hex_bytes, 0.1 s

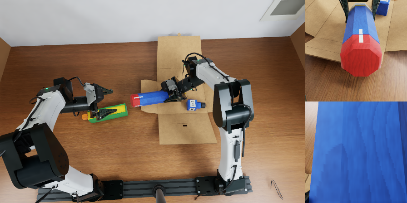R 48 736 319, -83 49 -27, -29 3 96, 53. L -168 647 260, 89 38 24, 27 -1 -96, 82. Camera 797, -1 93 37, 100 1 0

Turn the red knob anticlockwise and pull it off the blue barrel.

8008008007FE8087F5E0C8008008008008008002F8
